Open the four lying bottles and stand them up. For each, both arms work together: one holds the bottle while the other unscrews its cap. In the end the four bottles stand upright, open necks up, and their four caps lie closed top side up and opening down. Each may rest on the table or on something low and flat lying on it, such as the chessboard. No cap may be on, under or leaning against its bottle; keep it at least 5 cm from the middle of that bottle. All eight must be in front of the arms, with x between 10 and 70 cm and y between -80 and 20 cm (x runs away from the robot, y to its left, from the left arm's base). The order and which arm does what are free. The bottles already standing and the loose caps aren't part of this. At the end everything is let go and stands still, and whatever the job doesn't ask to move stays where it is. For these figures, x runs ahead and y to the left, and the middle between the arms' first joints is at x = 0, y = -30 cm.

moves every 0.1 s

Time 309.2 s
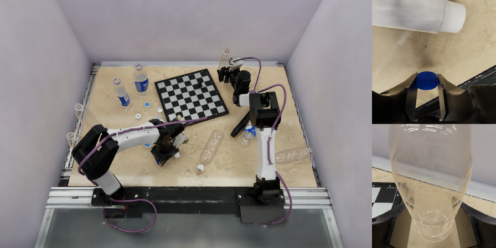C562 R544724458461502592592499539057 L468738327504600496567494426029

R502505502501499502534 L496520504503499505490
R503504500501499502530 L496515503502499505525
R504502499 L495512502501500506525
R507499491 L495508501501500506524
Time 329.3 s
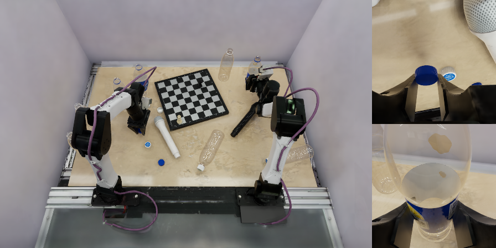C562 R579719439481507598598498520050 L442734362509600501598491482029

R506501502505501503490 L482532496497501510490
R506501501503501502540 L487524499499501507490
R506501500502502502540 L489519499498501506490
R507501500501502502536 L489515497498501506525
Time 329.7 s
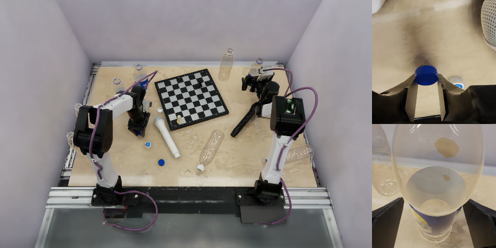C562 R579719439480504598598499520087 L440740362505600501598495482029

R507501499 L489513496497501506525
R508500493 L489507495497501506524
R509499488 L489502494496501506500
R512496474500503502500 L489488494496501505500
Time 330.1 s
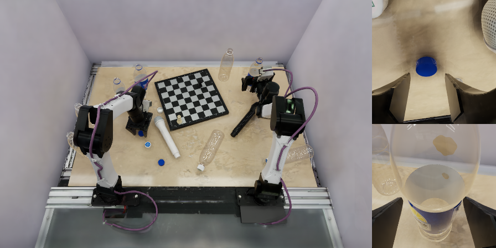C562 R579720438480505598598500520088 L440740363505600502598495482053

R514491461499504502500 L490473494496501505500
R518478448496509505500 L490459495497501505500
R521464442495514506500 L491448498499501505500
R526464433490523509500 L491453497499501505500
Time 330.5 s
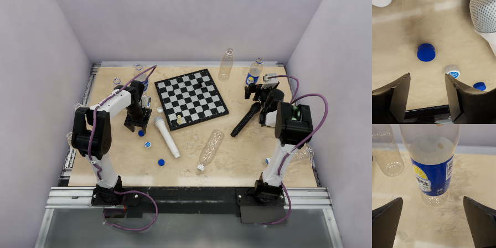C562 R582716423485511598599504514088 L440730363505600502598495482053

R532475424483530512500 L490464493497501505500
R539494417477536514500 L489481490495501505500
R543510411472540516500 L489491489495501505500
R545522407470542516500 L490494493497501505500
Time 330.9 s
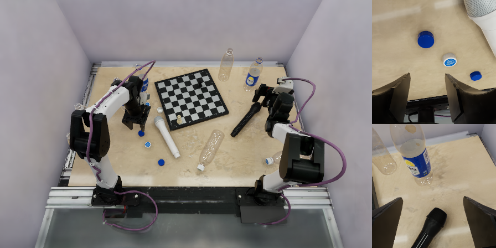C562 R590703401511522597598514486088 L440724362504600500598496482053

R544530403469543516500 L491494496498501505500
R543535399469543516500 L491494498499501505500
R542537395469544515500 L491495499499501504500
R540539392469546515500 L491495500500501504500
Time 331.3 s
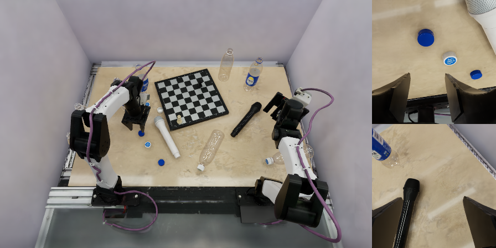C562 R601703377539543581584520449088 L440724361504600499598496482053

R537537390469547515500 L492495500500501504500
R532536395470548514500 L492495500500501504500
R529532400472548513500 L491495500500501504500
R521531416475543510500 L492495500500501504500
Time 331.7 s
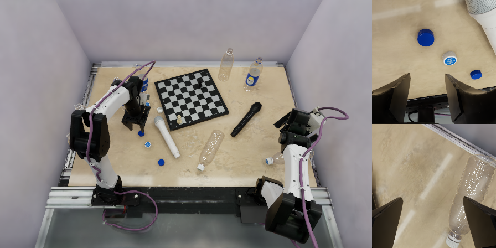C562 R610711350558566547554513416088 L440724361504600499598496482053

R516529428478537508500 L492495500500501504500
R510521450484527505500 L491495500500501504500
R508513466488519502500 L492495500500501504500
R507506478493513499500 L492495500500501504500
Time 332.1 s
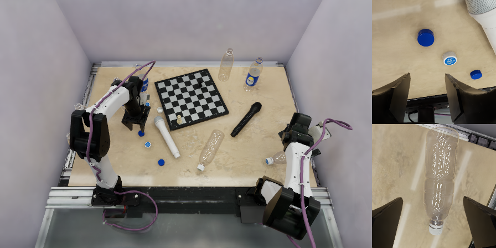C562 R612717338561576524534503406088 L440724361504600499598496482053

R507501485495509498500 L491495500500501504500
R508500487496507497500 L491495499500501504500
R508500488496507497500 L492495499500501504500
R508500488496506497500 L491495499499501504500
R507500489496506497500 L491495499499501505500
R507500489496506497500 L492495499499501504500
R507500489496506497500 L492495500500501504500
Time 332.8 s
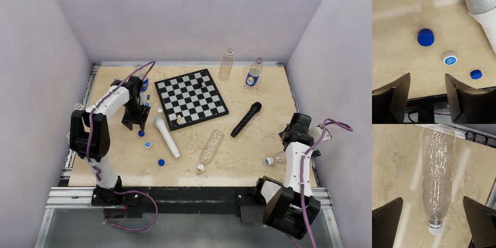C562 R612717337561576523531503405088 L440724361504600499598496482053

R507500489496506497500 L492495500500501504500
R507500489496506497500 L492495500500501504500
R507500489496505497500 L492495500500501504500
R507500489495505497500 L492495500500501504500
R507500489495505497500 L492495501500501504500
R507500489495505497500 L494496501500501503500
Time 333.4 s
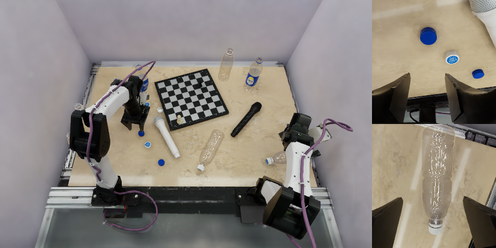C562 R612717337561576522531503405088 L439724361502600499598498482053

R507500489495505497500 L495497501
R507500489496505497500 L497499500
R507500490496505497500 L497499500
R505500493498504498500 L498499500
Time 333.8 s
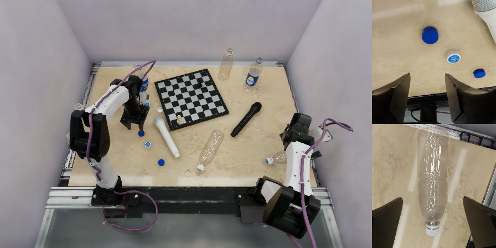C562 R613717336562576519529500404088 L438723361501600498598498482053

R504500495498503498500 L498499500
R503500496499502499500 L498499500
R503500496 L498499501
R502500496 L498499501
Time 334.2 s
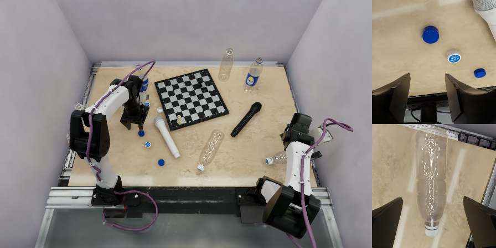C562 R613717335563576518528500404088 L438723361501600498598499481053

R502500496
R502500497
R502500497
R502504498 L505498501502504501500
R502509499 L510496501504507501500
R503520502 L524489502510517501500
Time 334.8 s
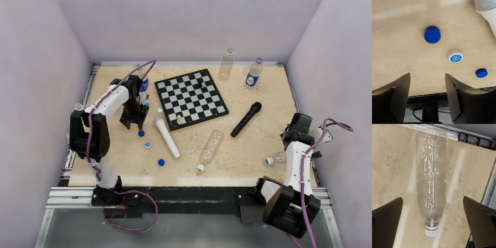C562 R613717336563575518528500404088 L438722361500600500598500479053

R503532504 L537483502516526501500
R503543503 L553477502522536501500
R502546502 L560476502526541502500
R504541503501502498500 L562479501527543503500
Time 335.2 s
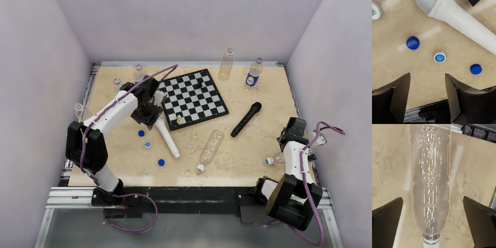C562 R613729335562577515528497404088 L454712361503598521584509447053

R504537504503502497500 L562480503528544504500
R504530504503502497500 L563480506529544504500
R503525503503501497500 L564478508531543504500
R503516502503501497460 L567477508532543504517
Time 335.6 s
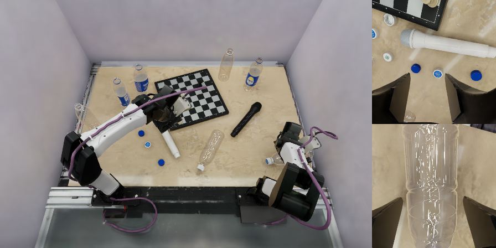C562 R614738336562577515527498404083 L473704360516589543552530420055

R502511501503501497460 L569475508533543503517
R501507499502501497460 L572474508534543503520
R500507497500501498460 L573472508535543503509
R499502496499501499460 L573473507535541502506
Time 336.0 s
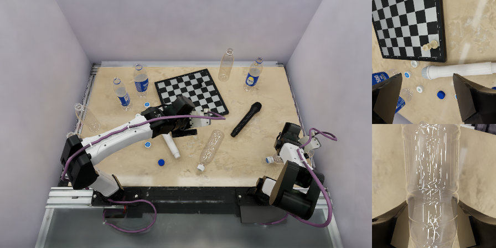C562 R615738337563575517526500404054 L493696360535575556513555418077

R499498495499500499460 L573473506535540502500
R497484497 L570477506534537501500
R495471499500500501490 L569480505533535502500
R486455509503498504490 L565489504530533502500
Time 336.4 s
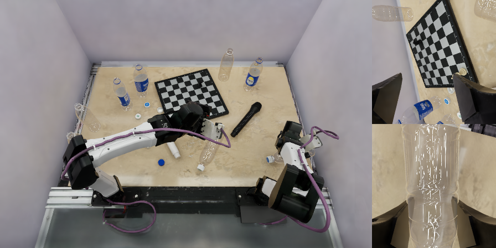C562 R615733338563575518526501403054 L510687362554558561484578439077

R477447516505497508490 L563496501527531502500
R456454523506494515490 L555501498523527502500
R441464528506492521490 L549501496520524500500
R428476532506491525490 L541502495516520499500
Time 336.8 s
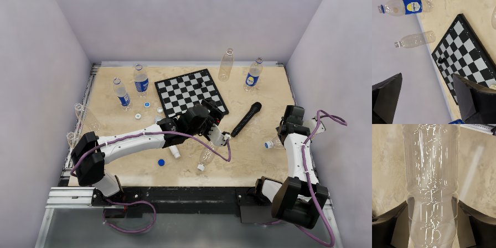C562 R605715350555577531533514407054 L522685364565549559469587462077

R423483535505492527490 L534504494513517498500
R421487538505493528490 L528507494509513498500
R421486540506494527490 L524509493506510498500
R422484541506495527490 L520511493504508498500
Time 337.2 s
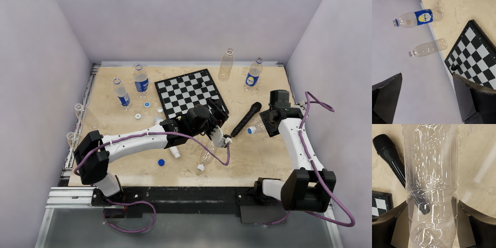C562 R583709364533585541537528412054 L526684365570544557465590474077

R423483541507496526490 L517512492502507498500
R434485535505497523490 L516513492501506498500
R443488528504497520490 L514514492500505498500
R461492517503499514490 L513515492500505498500
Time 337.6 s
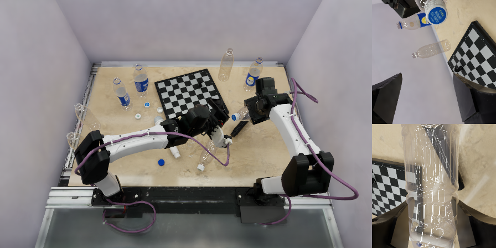C562 R564704375515587547534540415054 L527683365571543557465590476077

R474495510502499510490 L513515492499504498500
R484498505501499507490 L513515492499504498500
R489498504501499505490 L513515492499504498500
R490499503501499504490 L513515492499504498500
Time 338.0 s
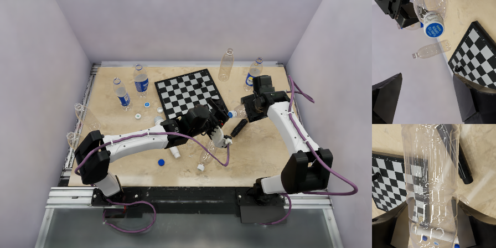C562 R561703376511588547532542415054 L527683365571542556464590477077

R491499502501499504490 L513515492499504498500
R491499502501499503490 L512515492499504499500
R491499502501498503490 L512515492499504499500
R492499502501498503490 L511513493499504499500
